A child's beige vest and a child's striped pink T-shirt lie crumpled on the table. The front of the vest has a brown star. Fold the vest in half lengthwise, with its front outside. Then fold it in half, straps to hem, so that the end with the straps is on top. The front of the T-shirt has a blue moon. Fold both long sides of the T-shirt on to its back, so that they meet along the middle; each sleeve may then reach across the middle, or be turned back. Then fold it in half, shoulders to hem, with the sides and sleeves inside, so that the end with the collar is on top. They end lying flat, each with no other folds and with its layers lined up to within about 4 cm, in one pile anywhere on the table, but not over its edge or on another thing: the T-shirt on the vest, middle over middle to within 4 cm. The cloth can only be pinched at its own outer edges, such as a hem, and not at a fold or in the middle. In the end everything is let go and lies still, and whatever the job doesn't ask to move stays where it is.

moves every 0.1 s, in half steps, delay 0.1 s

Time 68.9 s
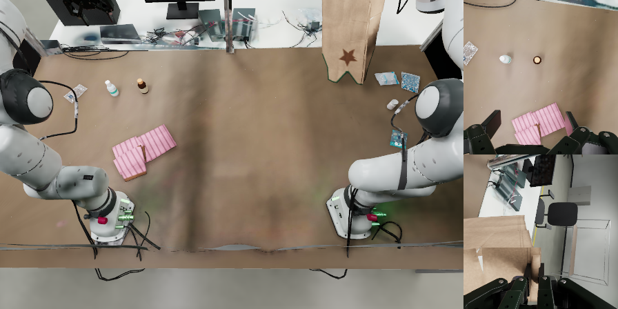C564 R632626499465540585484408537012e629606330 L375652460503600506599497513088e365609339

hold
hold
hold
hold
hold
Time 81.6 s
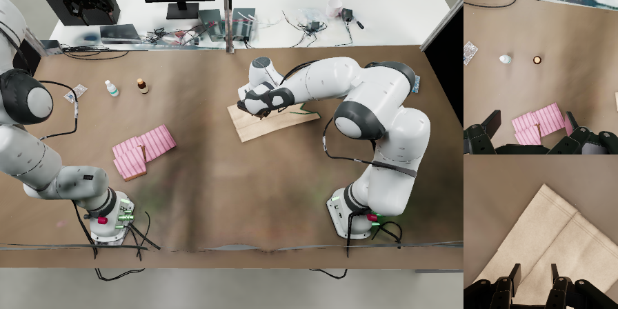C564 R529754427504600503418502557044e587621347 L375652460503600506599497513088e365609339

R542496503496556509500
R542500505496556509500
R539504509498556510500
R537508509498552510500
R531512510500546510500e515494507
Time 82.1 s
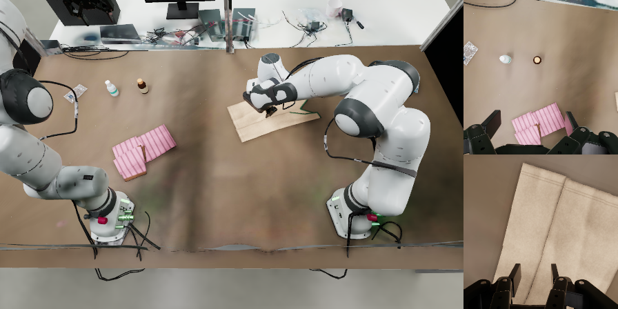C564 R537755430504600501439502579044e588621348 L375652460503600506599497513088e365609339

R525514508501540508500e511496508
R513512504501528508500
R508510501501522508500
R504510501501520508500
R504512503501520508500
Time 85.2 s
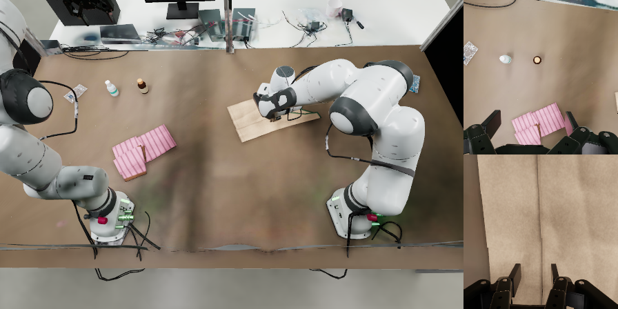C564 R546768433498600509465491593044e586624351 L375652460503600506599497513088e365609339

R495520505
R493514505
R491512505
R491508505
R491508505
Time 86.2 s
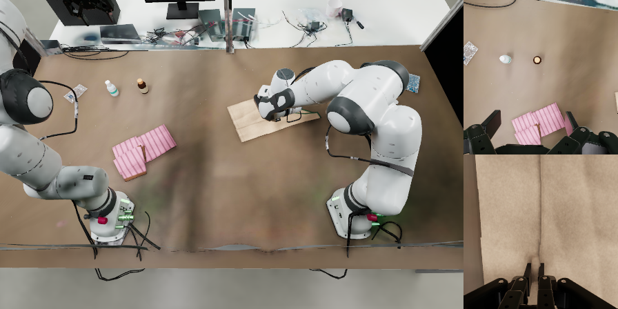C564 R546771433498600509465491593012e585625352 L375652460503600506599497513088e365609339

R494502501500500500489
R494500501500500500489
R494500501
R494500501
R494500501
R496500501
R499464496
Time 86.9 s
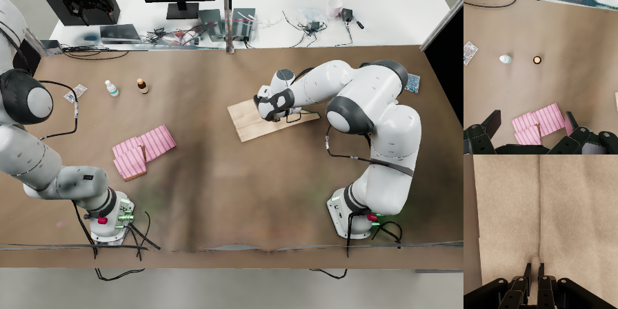C564 R546771433497600509465491593012e585625352 L375652460503600506599497513088e365609339

R502426488
R505390485
R508360475
R509344473496504501490
R511342473493504503490
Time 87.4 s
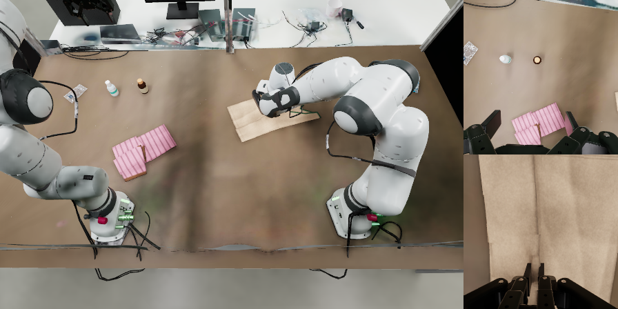C564 R544757435498599512463489592012e591620348 L375652460503600506599497513088e365609339

R509352485493504503490
R506362501494504501490
R497398530494504501490
R487430552496504499490
R487464552496504497490
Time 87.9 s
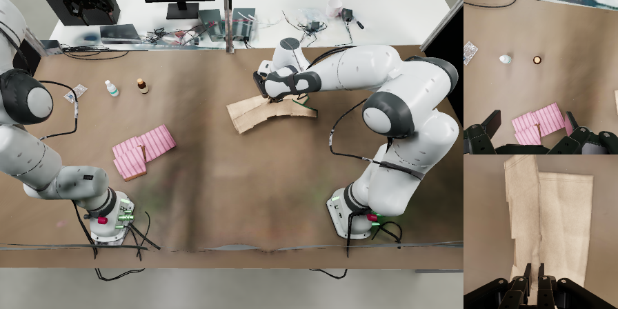C564 R543736438496599510464489592012e601614344 L375652460503600506599497513088e365609339

R483500560497502495490
R480530569495502495490
R476542565494500497490e440548554
R474556568494500497490e438556562
R472564566494500499490
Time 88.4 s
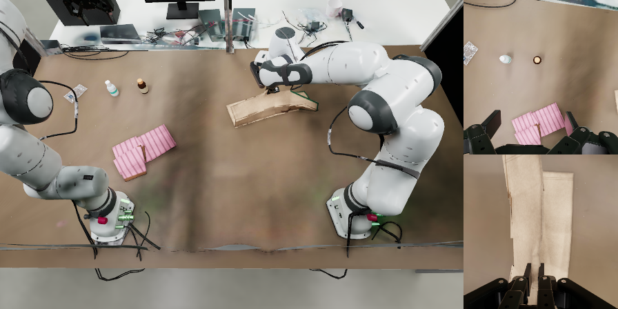C564 R540735449497599511465488593012e595618349 L375652460503600506599497513088e365609339

R475556559494500501490
R476560557
R474564554
R475558546
R476566544
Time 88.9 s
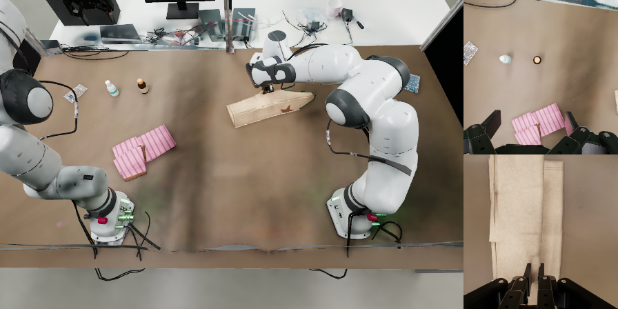C564 R536749460498600509466491593012e586629359 L375652460503600506599497513088e365609339

R476570544
R479572541
R481572537
R483562529
R483552525
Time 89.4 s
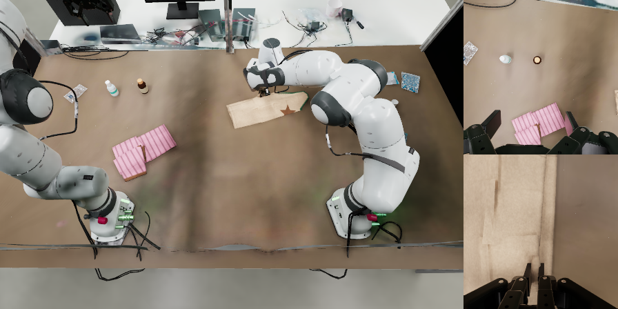C564 R534762465499600509466491593012e581638366 L375652460503600506599497513088e365609339

R486536520
R487524516
R490508512
R490498510
R490492508499498504520
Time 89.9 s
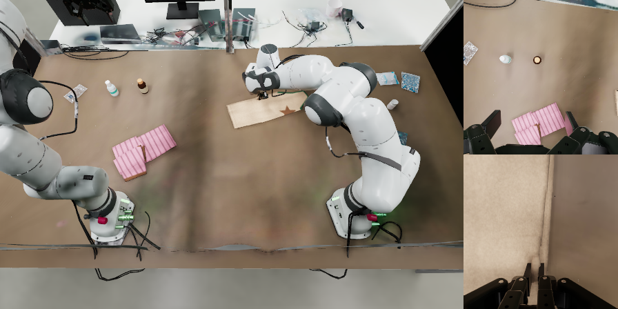C564 R533770467499600509466492593012e579644369 L375652460503600506599497513088e365609339

R491492506499498504520
R493494505499498504520
R493494503499498504509
R495496503
R499496504
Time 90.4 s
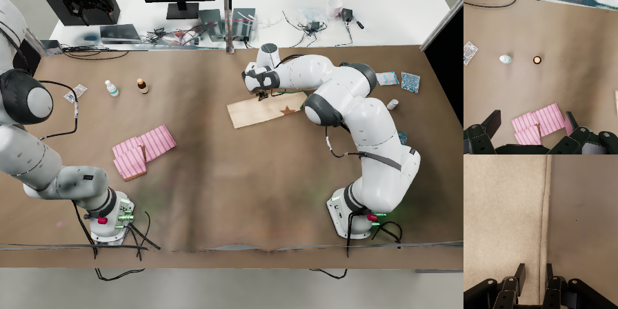C564 R532769468497600509465491593032e579644370 L375652460503600506599497513088e365609339

hold
hold
hold
hold
hold
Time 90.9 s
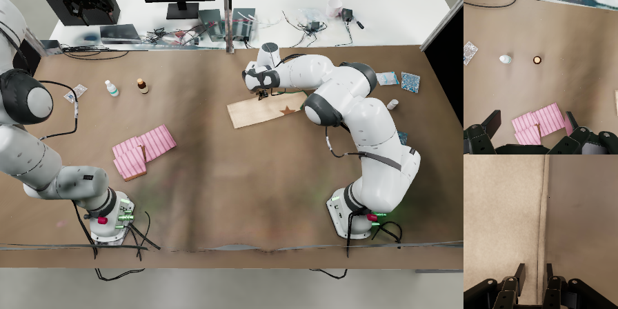C564 R532769469497600509465490593032e579644370 L375652460503600506599497513088e365609339

R505454495498502498512
R509406494498506498512
R534398494496522499511
R557402490496538501500e545430474
R578426485493550503500e549434478
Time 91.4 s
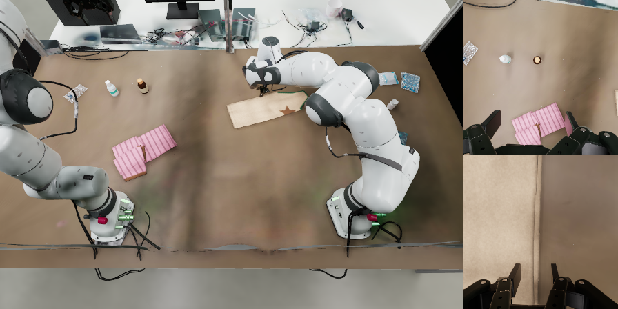C564 R534759471498600509471491595044e580641368 L375652460503600506599497513088e365609339

R591448480492556501500
R597464479492558501500
R594470476492558501500
R590474475492560501500
R586474475491560503500
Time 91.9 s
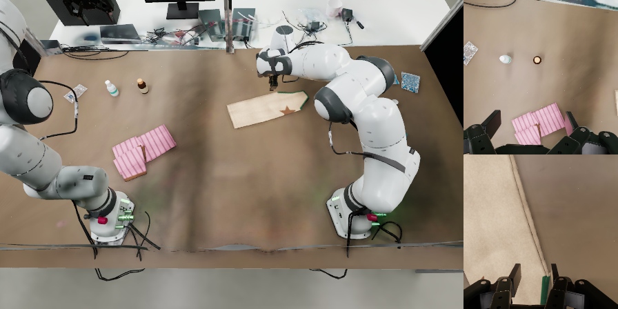C564 R551753474500600506503494600044e585635367 L375652460503600506599497513088e365609339

R583476476493560503500
R581478476493560503500
R581482476493560505500
R580484474491560505500
R580488476493560505500
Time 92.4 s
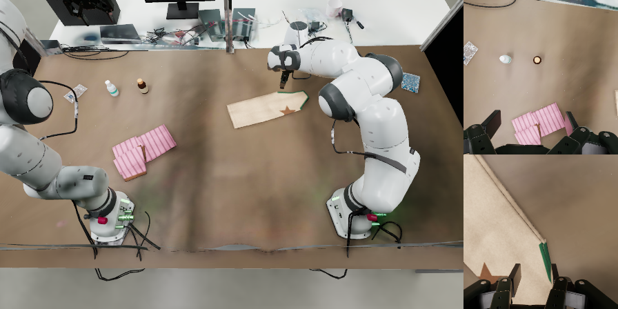C564 R565752475502600504534495594044e587633367 L375652460503600506599497513088e365609339

R580492476493560503500
R580496476493560503500
R580500476493560503500e539474499
R579506478495562505500e538476501
R579510479497562506500
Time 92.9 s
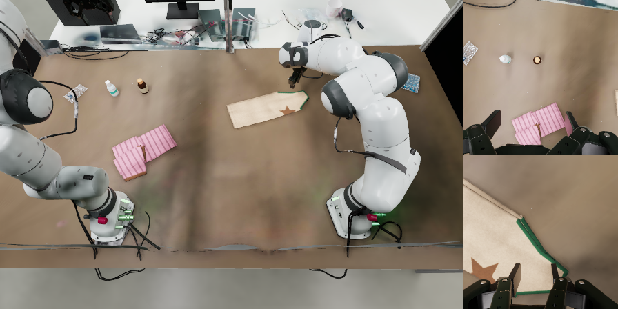C564 R580753476503600501564497577044e590633368 L375652460503600506599497513088e365609339

R573512480497558506500
R562510483499552504500
R551510485502544502500
R533506486502532502500
R527508486502528500500
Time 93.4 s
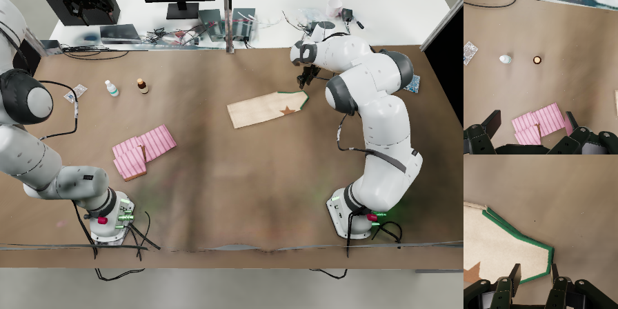C564 R593755476501600499584500555044e593632370 L375652460503600506599497513088e365609339

R524508488502526500500
R526508490502524500500
R526510490502524500500
R528510493502522500500
R528510493502522498500
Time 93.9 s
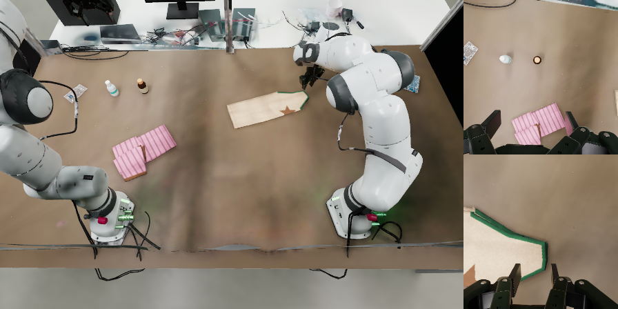C564 R597756475500600498589501545044e594632371 L375652460503600506599497513088e365609339

R527512495502522498500
R521512494502518498500
R515510495502514498500
R511510494502512498500
R509508494502510498500
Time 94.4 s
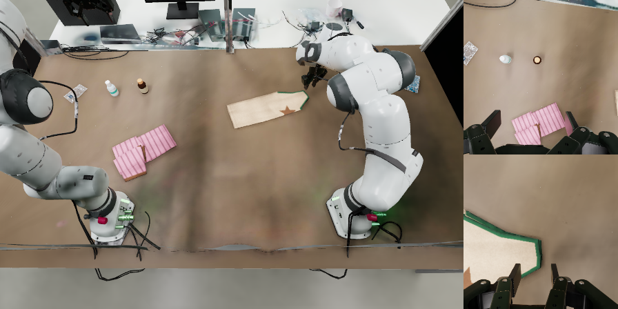C564 R599757476500600498592501540044e595632371 L375652460503600506599497513088e365609339

R509508494502510498500
R509508494502510498500
R507506493502508498500
R503504492
R499500494
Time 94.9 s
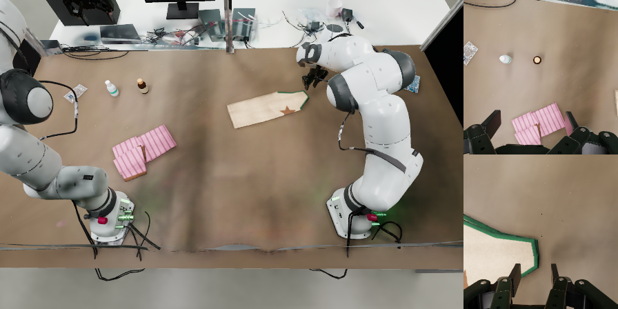C564 R601758475501600500594500535044e594632371 L375652460503600506599497513088e365609339

R497496495
R494494497
R496494497
R496494497
R498494498
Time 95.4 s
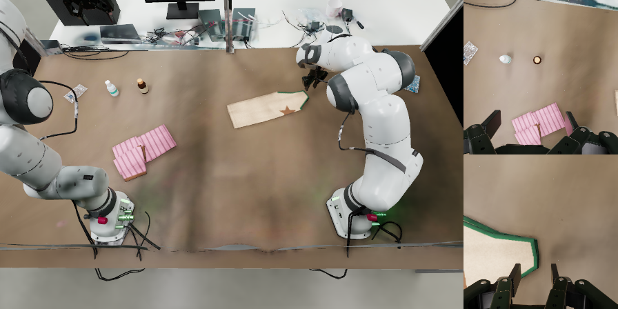C564 R601759475501600500594499535044e594632371 L375652460503600506599497513088e365609339

R499494496
R501494496
R501494496
R501496496
R501498496
R503500496
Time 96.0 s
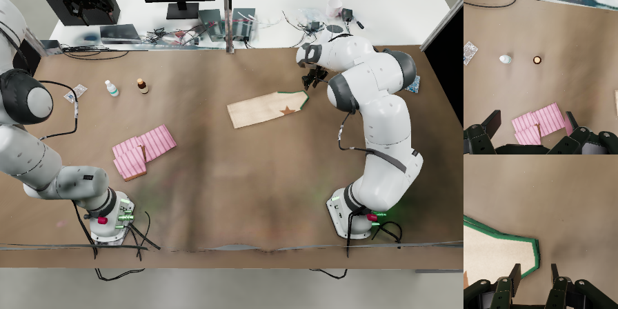C564 R600758475500600500594500535044e595632371 L375652460503600506599497513088e365609339

hold
hold
hold
hold
hold
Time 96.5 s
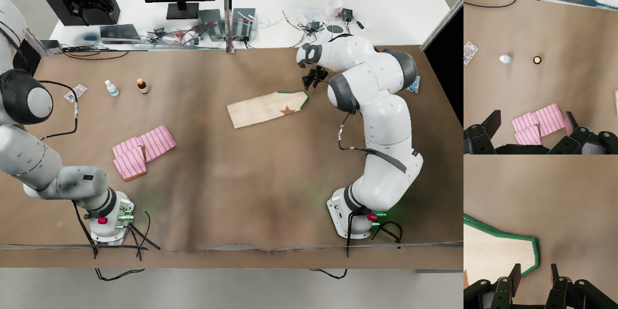C564 R601758475500600500594500535044e595632371 L375652460503600506599497513088e365609339

hold
R494522501501500492500
R489542502504500489500
R487552504505500485500
R493560505504500487500
R502562511502500488500
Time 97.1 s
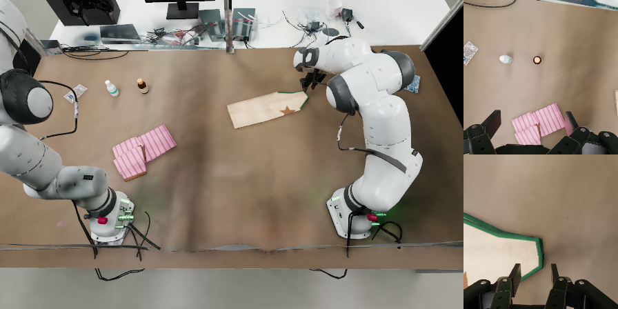C564 R598761473503600501593497535044e593632370 L375652460503600506599497513088e365609339

R510558514501500492500
R513546517501500494500
R511540518
R509536520
R506536521
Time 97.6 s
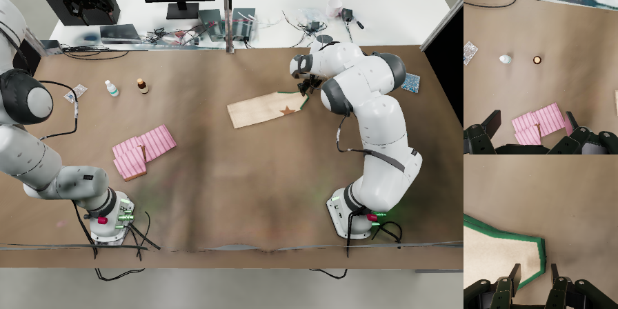C564 R598767472507600501593493536044e591635372 L375652460503600506599497513088e365609339

R506532521
R504536521
R504538521
R504534521
R504530523
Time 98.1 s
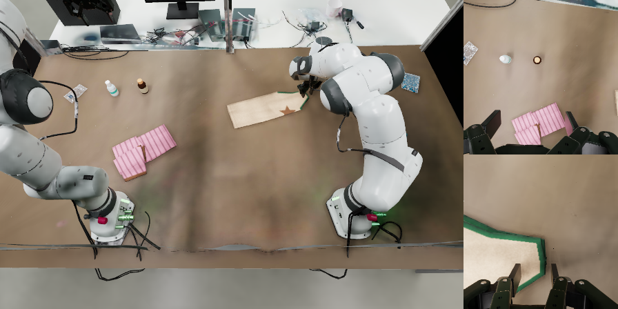C564 R599769472507600501593493536044e591636372 L375652460503600506599497513088e365609339

R504526523
R502524523502502500460
R502524523502502500460
R502524523502502500460
R502522521502502500477
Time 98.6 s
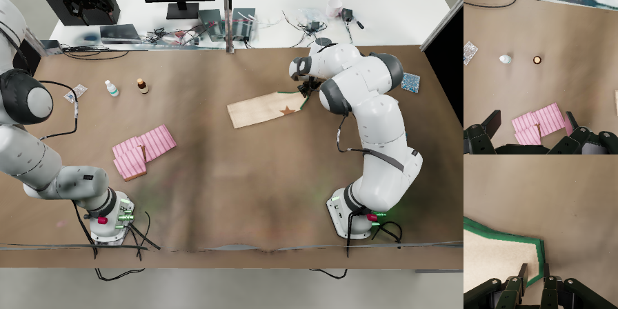C564 R599770473507600501593493536019e590637373 L375652460503600506599497513088e365609339

R501520514502500500487
R503514509500498500487
R503512507500498500487
R501512504
R501512504
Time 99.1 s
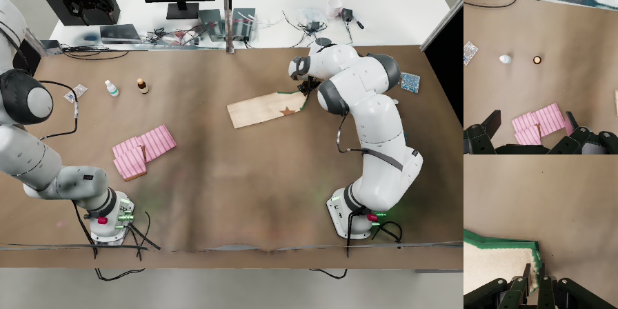C564 R599771475507600502594493534013e590639374 L375652460503600506599497513088e365609339

R502512502
R502512502
R504512501
R504512501
R504512501
R504512499
R502512498
R502512498
R502512498
R504512499
R504512499
R505512497
R505512497
R505512497
R503512496
R495466493499498494490
R486420489500498488490
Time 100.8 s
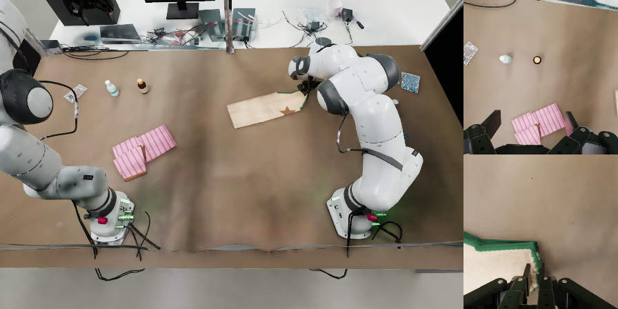C564 R599771475507600502594493534013e589638373 L375652460503600506599497513088e365609339

R472378485501500484490
R460344475500502480490
R444332460500504480490
R461370456498504487490
R462376451498504487490e524432431
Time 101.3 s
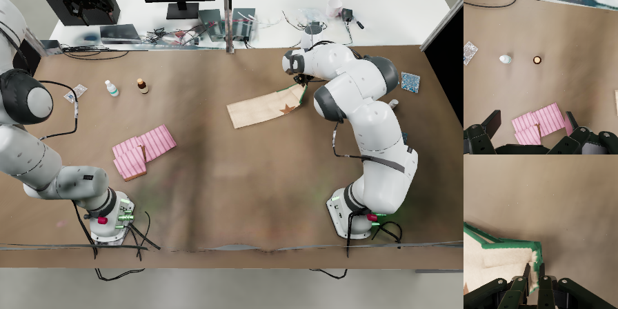C564 R590750477518598506592481535013e584634365 L375652460503600506599497513088e365609339

R461382446499504484490
R449372442500506480490
R426366438502506478490
R412368436504506476490
R406380435504506476490
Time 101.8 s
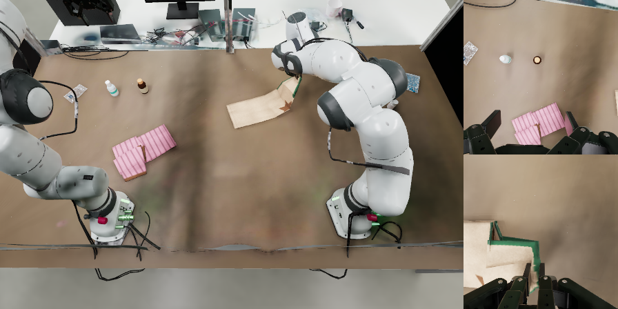C564 R575731471529595508589470534013e583628355 L375652460503600506599497513088e365609339

R406390435505506474490
R421410443504506476490
R435424454506506479490
R447436464506508479490
R477454480505508483490
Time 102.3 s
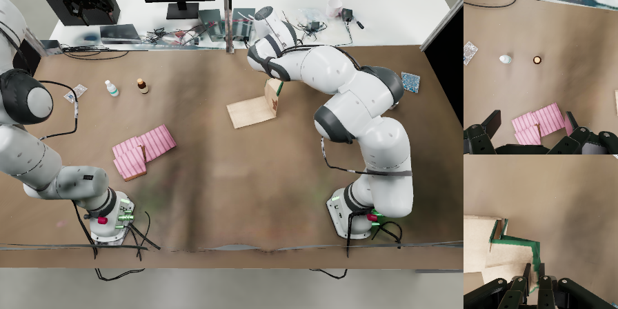C564 R553718461537592510586461534013e578628347 L375652460503600506599497513088e365609339

R475462481505508481490e488510498
R465468480505506481490e484516501
R450466475505506481490
R467466482505506485490
R464470485507508485490
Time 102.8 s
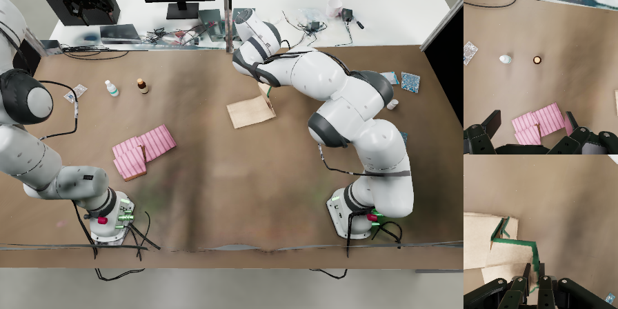C564 R541715455542590511584456533013e574631346 L375652460503600506599497513088e365609339

R460474483507508485490
R447476478506508487490
R460476483506508489490
R456484482506508491490
R451490481505508493490
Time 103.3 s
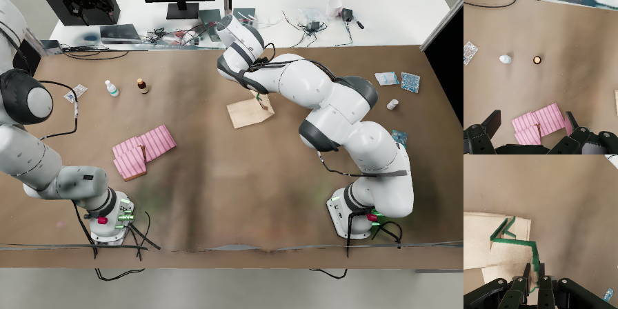C564 R530715452546588513582452532013e569637346 L375652460503600506599497513088e365609339

R439496477503510494490
R454494482503510496490
R452502483503510496490
R450510485502510498490
R442516482502510498490
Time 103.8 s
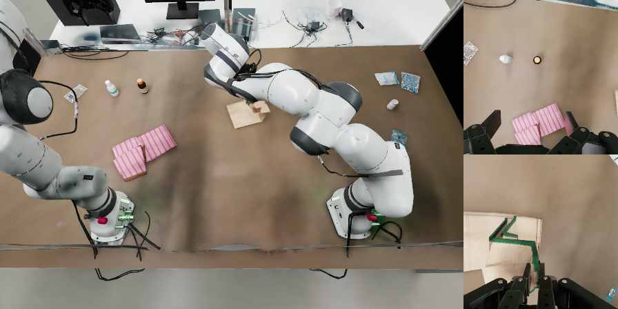C564 R518719447548587513581451532013e564644348 L375652460503600506599497513088e365609339

R458506486504510499490
R457512488505510497490
R458520486505510497490
R450528485504510499490
R465516492504508499490
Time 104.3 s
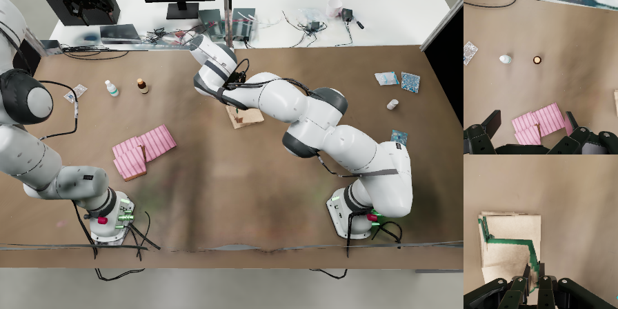C564 R506729443548587512581451531013e559655351 L375652460503600506599497513088e365609339

R468524494504508499490
R468530494504508499490
R478516496504510499490
R482518497506510499490
R484522499506510499490
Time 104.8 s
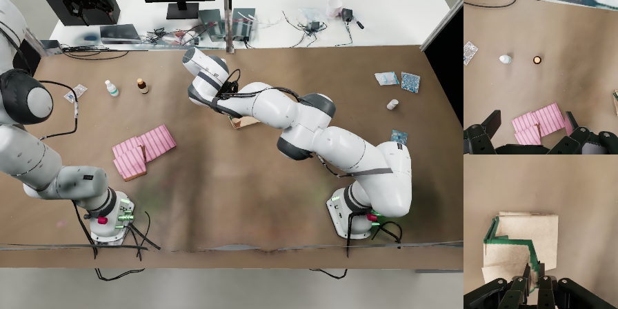C564 R499740441548587513581450531013e556665354 L375652460503600506599497513088e365609339

R484528497504508499490
R482534499504508501490
R489516502506508499490
R493512503506508499490
R493508503506508499490
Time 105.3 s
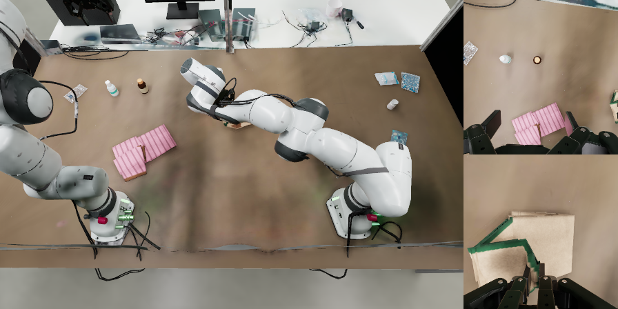C564 R496750439549586512581450530013e555673356 L375652460503600506599497513088e365609339

R491504503506508501490
R495494505506508501490
R497490508506508501490
R497488508506508501490
R497486508506508501490
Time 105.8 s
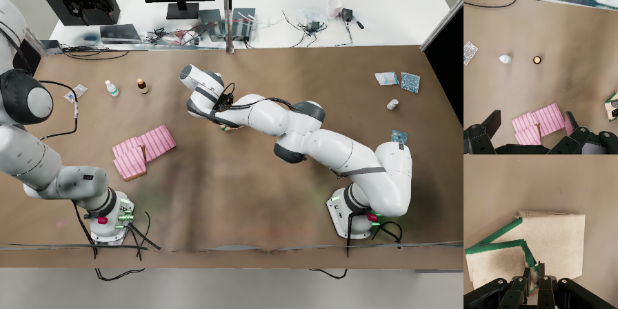C564 R495757438549586512581450530013e555678357 L375652460503600506599497513088e365609339

R497486506506508501490
R499486506506508499490
R499486504506508499490e509518520
R499486504506508499490
R503478509506508499490
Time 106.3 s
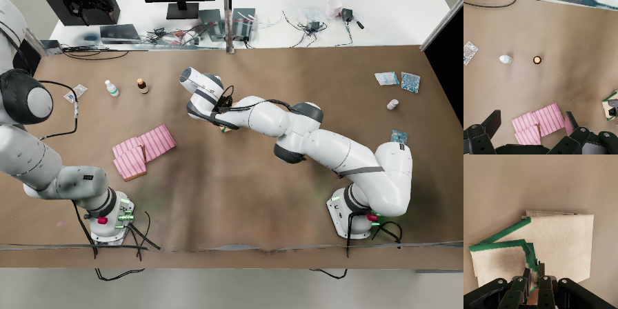C564 R493761437548587512582451530013e556682359 L375652460503600506599497513088e365609339

R507466516509506497490
R509460518509506495490
R511458516509506494490e505498507
R510460514511506494490e503496505
R509462516511506496490e500490500
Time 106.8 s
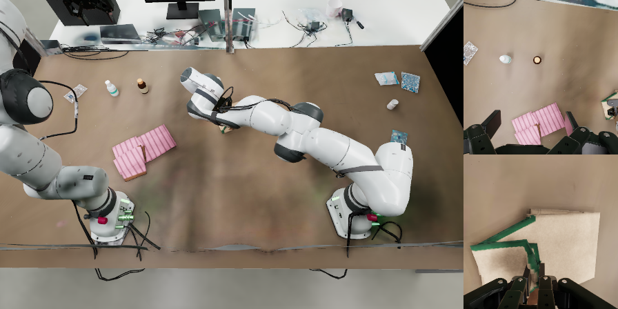C564 R493762437547588510582452530013e557684361 L375652460503600506599497513088e365609339

R508468514509504497490e497486495
R507474507505502497490
R505484497
R500494490e495488491
R497502491
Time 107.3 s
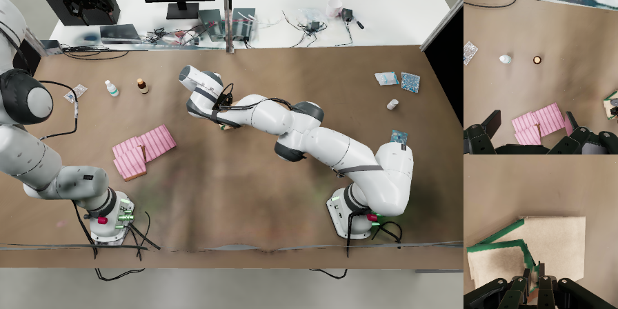C564 R494757440549586514582449526013e557685362 L375652460503600506599497513088e365609339

R501502494
R503504496
R504504499
hold
hold
